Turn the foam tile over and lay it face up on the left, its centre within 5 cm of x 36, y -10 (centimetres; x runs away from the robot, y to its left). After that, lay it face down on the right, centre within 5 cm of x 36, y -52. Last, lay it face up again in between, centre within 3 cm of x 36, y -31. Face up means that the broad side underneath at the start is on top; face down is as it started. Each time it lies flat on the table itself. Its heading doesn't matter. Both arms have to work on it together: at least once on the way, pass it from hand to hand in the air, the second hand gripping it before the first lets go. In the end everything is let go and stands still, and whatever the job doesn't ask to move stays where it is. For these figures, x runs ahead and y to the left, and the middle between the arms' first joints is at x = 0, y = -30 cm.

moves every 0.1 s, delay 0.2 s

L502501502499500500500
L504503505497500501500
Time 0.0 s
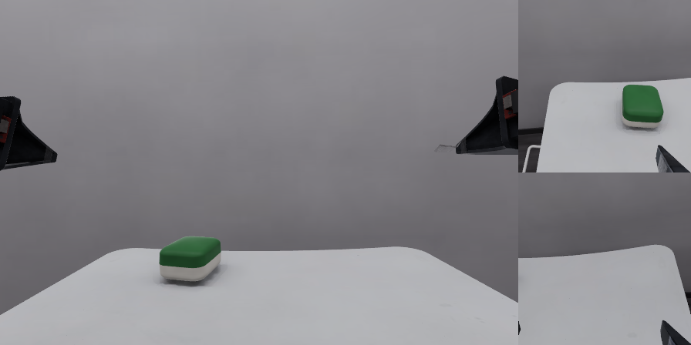C502 R563498319483529594598518512088 L435500326518522596598502481088

L508504512495500501500
L511503518493500501500
L515502525491500501500
L519503529490501501500
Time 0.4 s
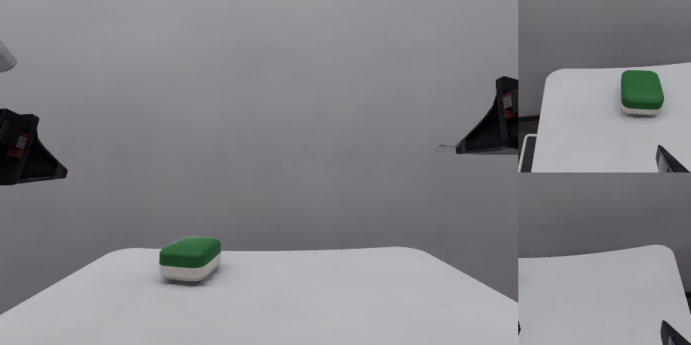C502 R563498319483529594598518512088 L438506329518535592598503479088

L514501523494500500500
L514503523493500501500
L517507526490500502500
L518509526489501502500
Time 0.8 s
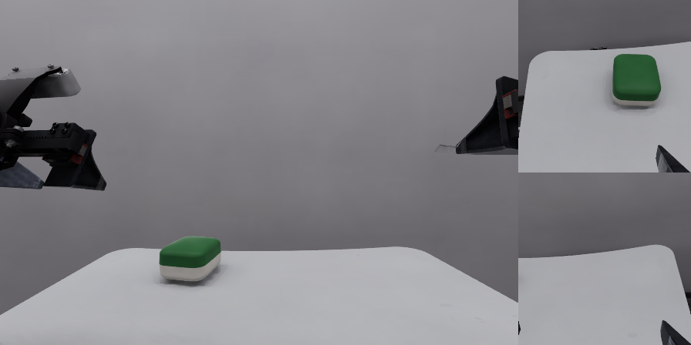C502 R563498319483529594598518512088 L443509337518548586597503477088

L518509526489500501500
L519513526487501502500
L518513523487501502500
L519514523486501502500
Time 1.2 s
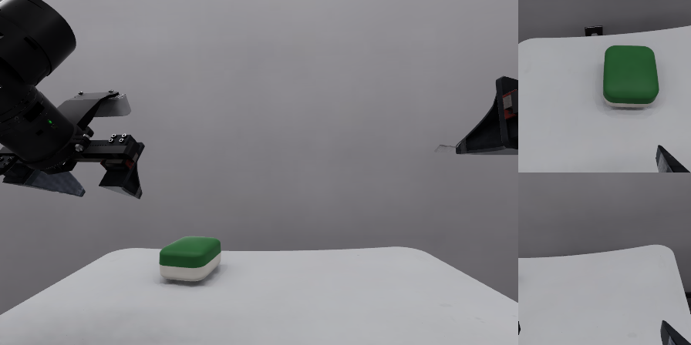C502 R563498319483529594598518512088 L450514347517562576597503476088

L520515524485501502500
L518515521486501502500
L516514518486501503500
L515512516487501503500
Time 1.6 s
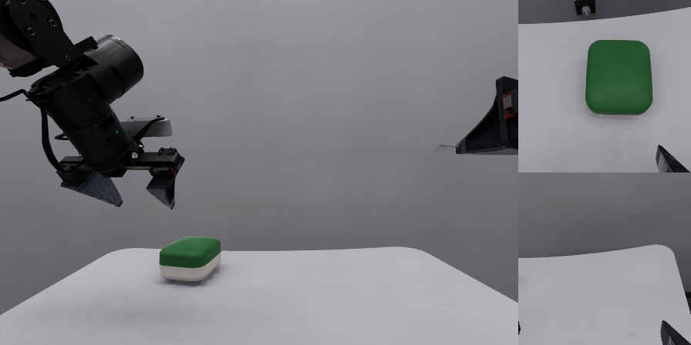C502 R563498319483529594598518512088 L458520357516575564597501474088

L513510514489501502500
L508508508491501501500
L506507506492501501500
L506505506493500501500
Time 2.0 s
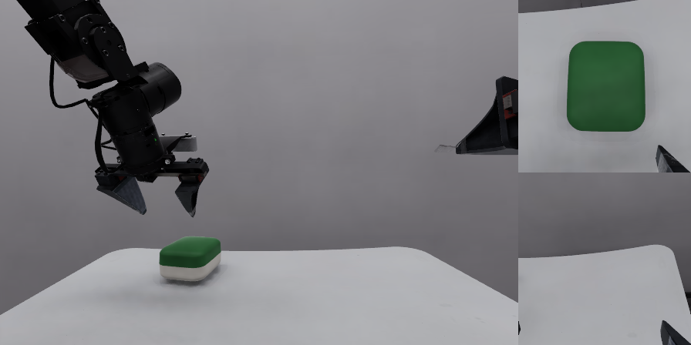C502 R563498319483529594598518512088 L463524363514584553596501473088

L505504506495500501500
L504503504496500501500
L504503504496500501500
L503501502496500500500
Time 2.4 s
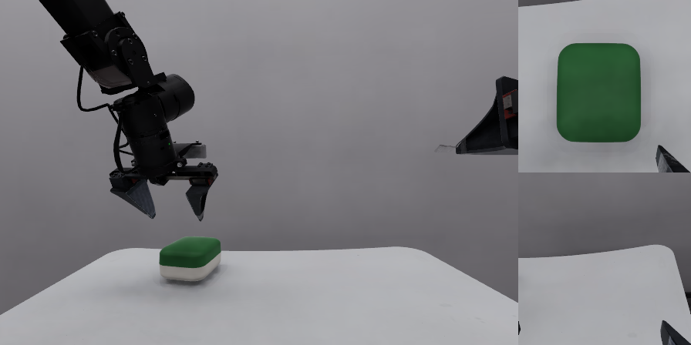C502 R563498319483529594598518512088 L465526365513587547596501472088

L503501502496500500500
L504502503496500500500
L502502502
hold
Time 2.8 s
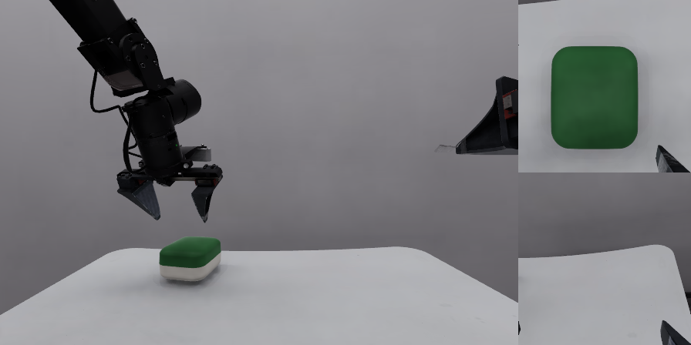C502 R563498319483529594598518512088 L466527367513589543596500472088

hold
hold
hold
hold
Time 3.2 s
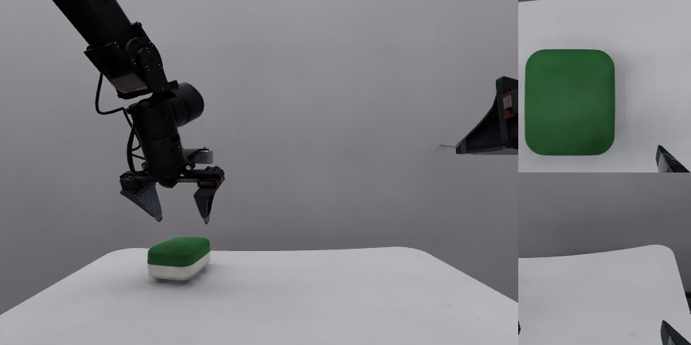C502 R563498319483529594598518512088 L466527367513590542596500472088

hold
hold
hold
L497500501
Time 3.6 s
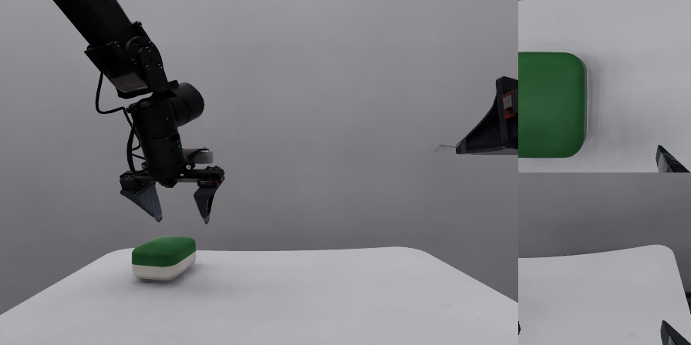C502 R563499319483529594598518512088 L466527367513590542596499472088

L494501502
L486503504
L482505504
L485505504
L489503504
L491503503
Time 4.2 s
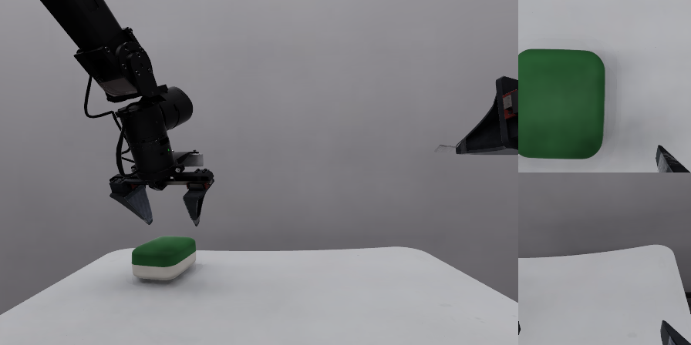C502 R563499319483529594598518512088 L460529368512590542597499474088

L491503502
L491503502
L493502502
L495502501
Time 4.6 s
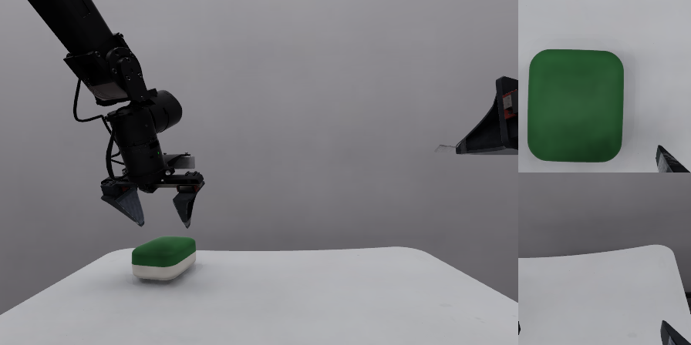C502 R563499319483529594598518512088 L457530369512590542596499474088

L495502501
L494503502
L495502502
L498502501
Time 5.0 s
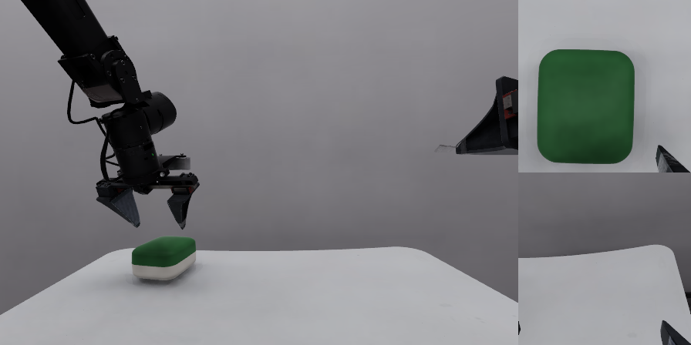C502 R563499319483529594598518512088 L455530370513590542596499474088

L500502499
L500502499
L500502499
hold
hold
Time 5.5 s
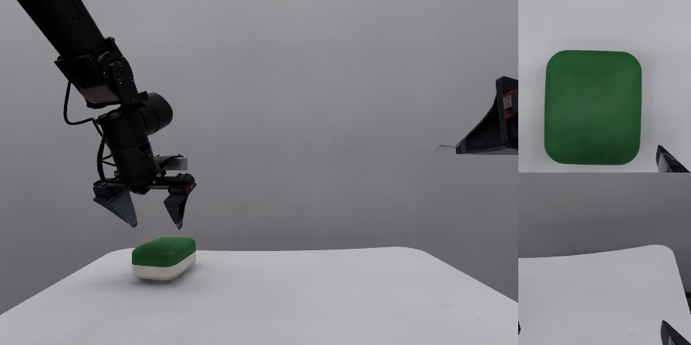C502 R563499319483529594598518512088 L454531370513590542596499474088

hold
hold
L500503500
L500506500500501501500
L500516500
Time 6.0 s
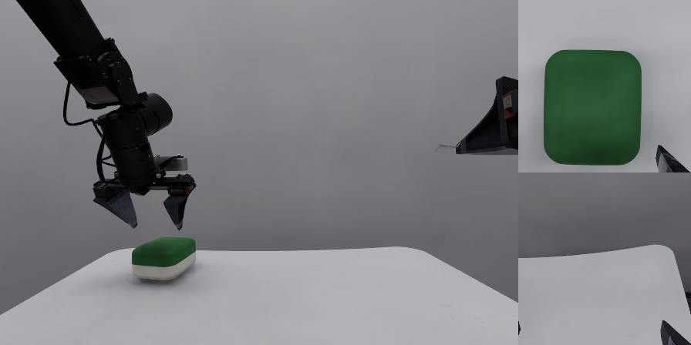C502 R563499319483529594598518512088 L454531370513590542596499473088

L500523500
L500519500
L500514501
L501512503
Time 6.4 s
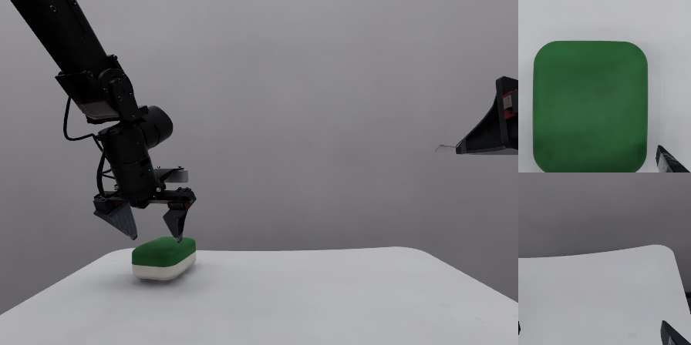C502 R563499319483529594598518512088 L454538369512590541596499472088

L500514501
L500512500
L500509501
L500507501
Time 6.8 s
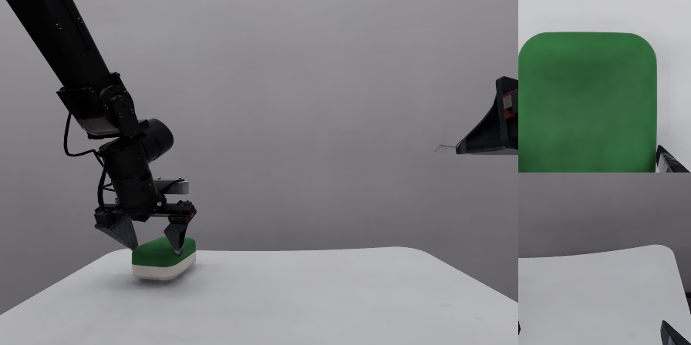C502 R563499319483529594598518512088 L454543369513590542596499472088

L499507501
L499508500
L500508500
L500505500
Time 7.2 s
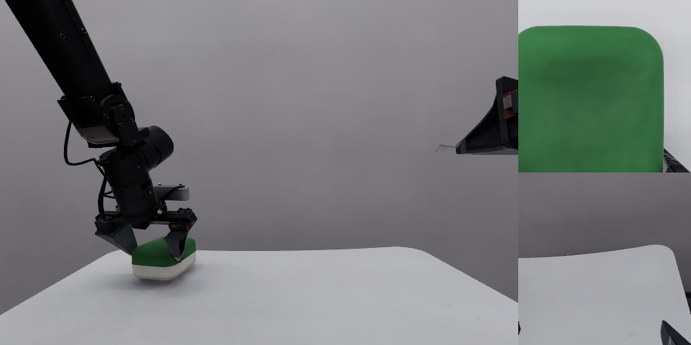C502 R563499319483529594598518512088 L454546370513590542596499472088

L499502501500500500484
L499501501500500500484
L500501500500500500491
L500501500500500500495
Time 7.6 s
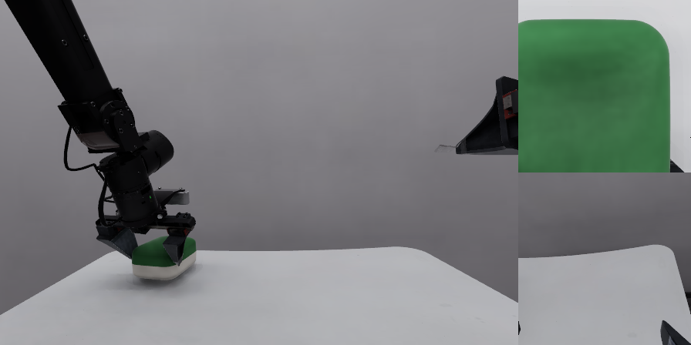C502 R563499319483529594598518512088 L454547370513590542596500472078

L500500500500500500495
L500500500500500500495
L500500500500500500505
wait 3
R498500501499500501500 L500498500
R496501501498499503500 L500496500
R492499504496498507500 L501491499499499496500
R487497506495497510500 L502486497497498493500
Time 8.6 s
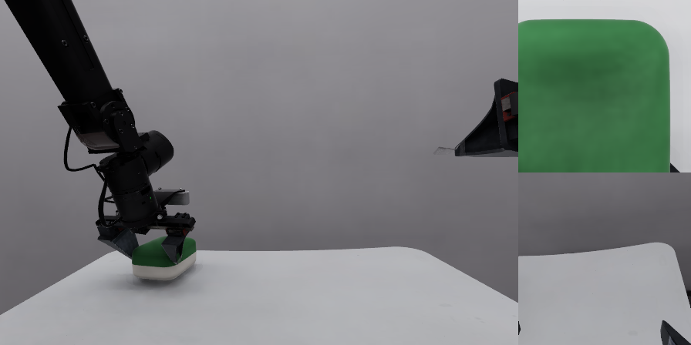C502 R562500319482532593597519512088 L454547370513590542596500472078

R479496508494496515500 L506480496496496487500
R475496509492496518500 L509476495495494483500
R472496511491496519500 L513475492494494480500
R469496512491495520500 L515475489494494479500
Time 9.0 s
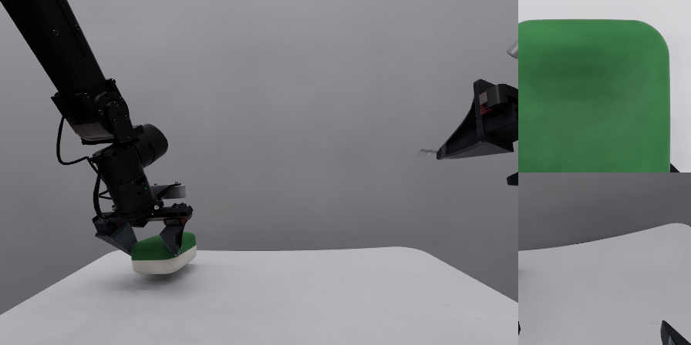C502 R556501321473539588593535513088 L456542367523590538596486475078

R468496513491495520500 L518476486494494478500
R467495513491495520500 L519477484493494478500
R467495513491495520500 L519476485493494478500
R468496512490495521500 L519475486493494478500
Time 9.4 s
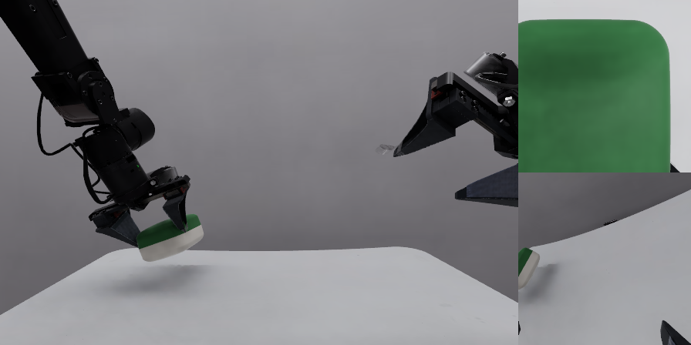C502 R545502325459544580582557510088 L463534362543584534590460485078

R468496512490495521500 L520474486493494478500
R467495512491495520500 L520474486494494477500
R466495512491495520500 L520474487494494477500
R467495512490495520500 L520473488494494477500
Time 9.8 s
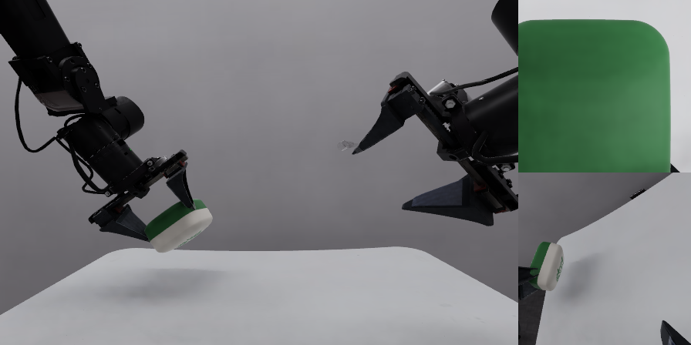C502 R534503330444544570565576504088 L470527356561573531577437497078

R467496512490494520500 L520472488494494477500
R467496512490494520500 L520472487494494477500
R467496511490494520500 L520473487494494477500
R468495511490495520500 L521474487494495477500
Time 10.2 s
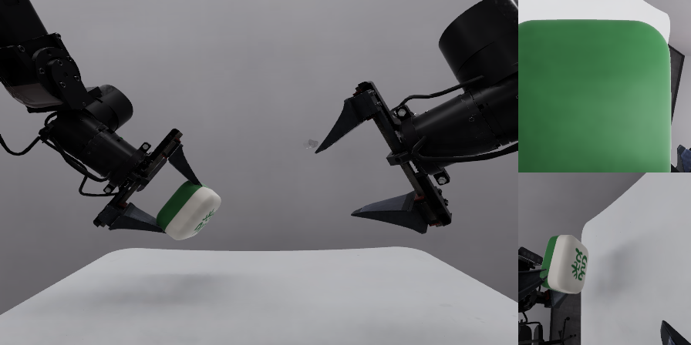C502 R523504335430539560545589495088 L477519351575557532558419510078

R468495510489494520500 L520479488495495477500
R470495510490495519500 L518483490495495479500
R479495506494496513500 L512486494497497485500
R483495504495496512500 L509489496498498486500
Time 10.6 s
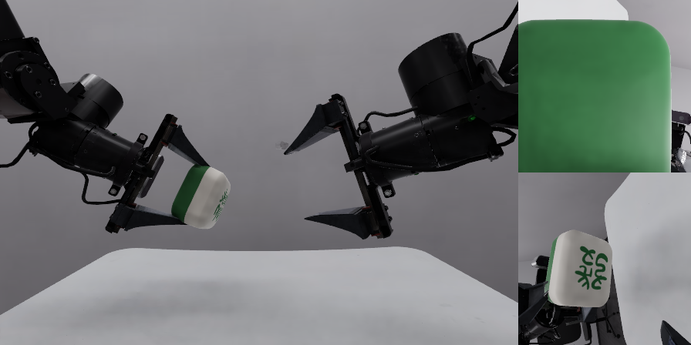C502 R512505340419530550524596483088 L485513346585539535534408521078

R484496505495496511500 L508493496497497486500
R485497504494496511500 L508494495497498487500
R488495502496497509500 L507491498499499489500
R490496501497498507500 L505492499499499490500
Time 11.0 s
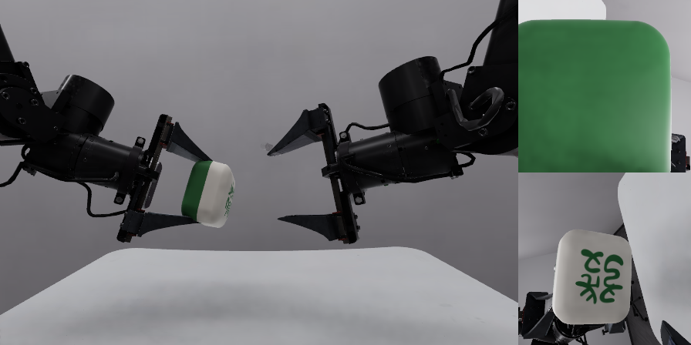C502 R507505342414522545512596476088 L487511344588528537518405527078

R491496501497498507500 L505493498499499491500
R491497502497497507500 L504494497499499491500
R491497502497497506500 L504494498499499491500
R494497500499498504500 L503494499500499494500
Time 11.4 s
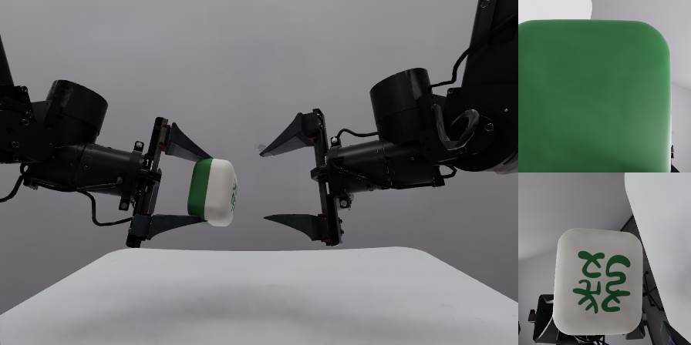C502 R504505343411517543505596471088 L489510344590520539508405530078

R495497500499498504500 L503494499500500495500
R495497500499498504500 L502495500500499495500
R496497500499498503500 L501496499500499496500
R497497499 L501496500
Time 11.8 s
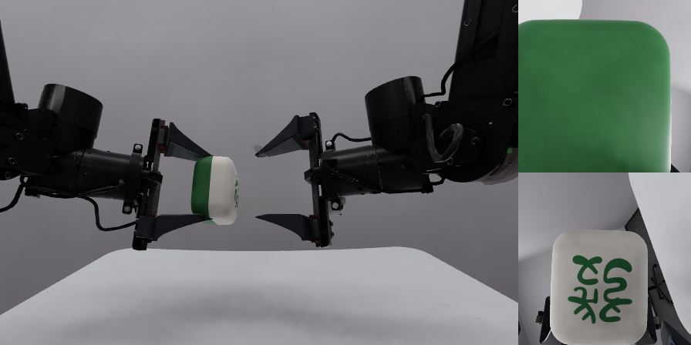C502 R502505344410514541501595468088 L490510343590515540501405532078

R498498499 L500496501
R499498499 L500497500
R499498499 L501497500
R499498499 L500498500
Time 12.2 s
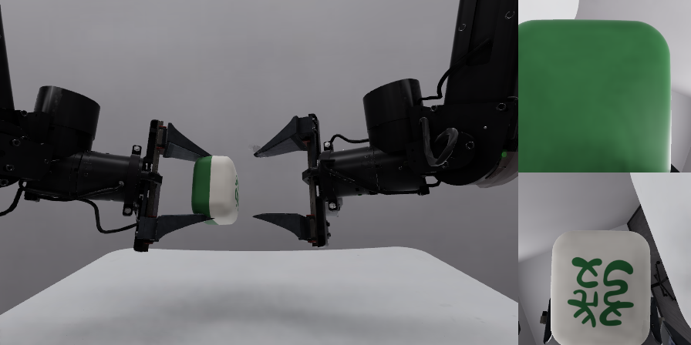C502 R502505344410514540500595467088 L490509343590513541499405532078

R499498499 L500498501
hold
hold
hold
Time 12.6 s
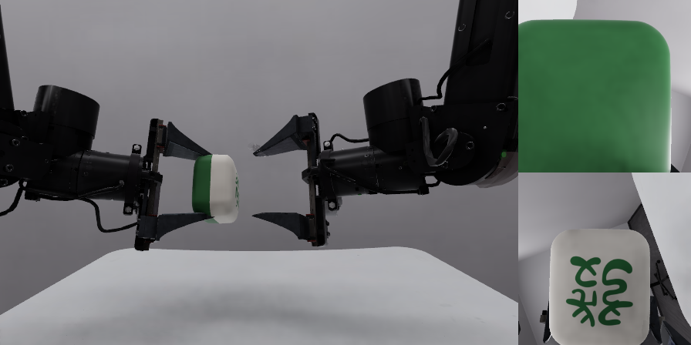C502 R501505344409513540500595468088 L490509343590512541499405531078

hold
R495502503
R489505505498500499500
R478508510
R471509513
R476508509
R484505505
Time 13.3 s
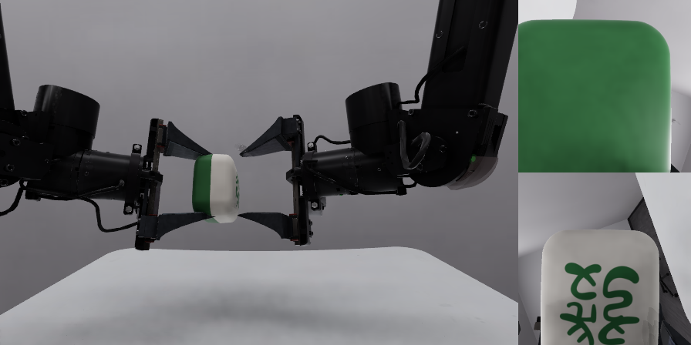C502 R493506347408513538500595468088 L490509344590512541499405531078

R493503504499502500484
R498502503499502500484 L501500498
R501501502500502500491 L501500498
R501501502500502500495 L501500498
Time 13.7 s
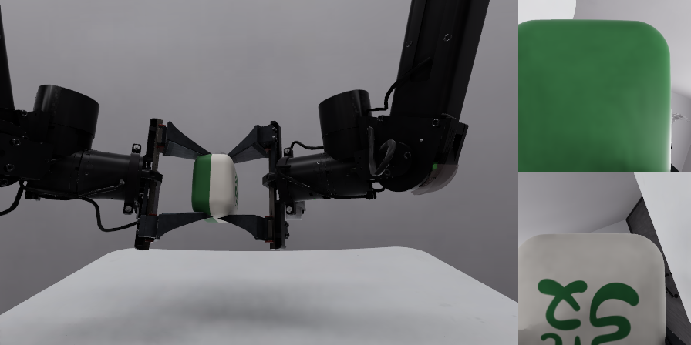C502 R489507347409514538500594467078 L490508344590512542499405531078

R501501502500502500495 L501500498
R501501502500502500495 L501500498
R501501502500502499505
R501501503
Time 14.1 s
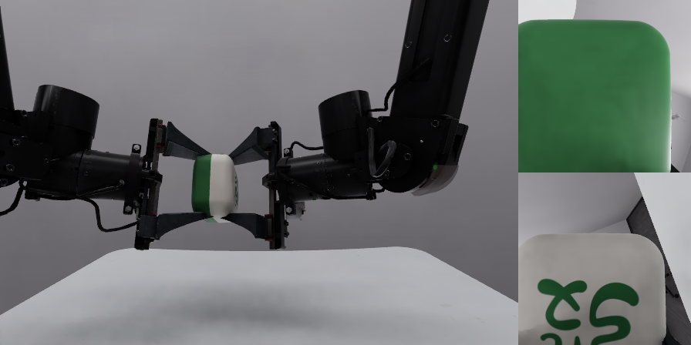C502 R489507347409514538500594467078 L490509344590512542499405531078

R501501503 L501500499500501500514
R501501502 L501500498500501500510
L501500499500501500506
L499500502
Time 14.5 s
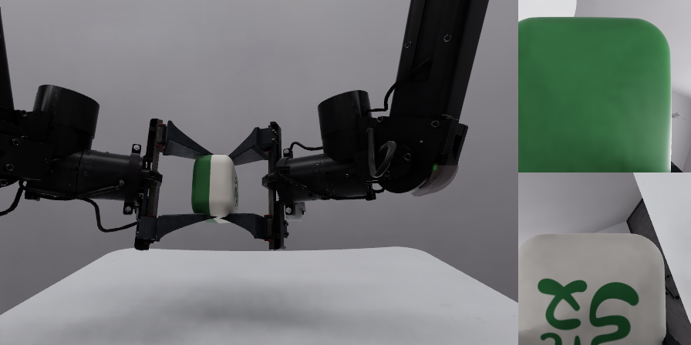C502 R489507348410514540500594466078 L490508343591512540499405531087

R499499498 L498501503
R499498498 L498501503
R500498498 L492501501
R501498497 L487500498
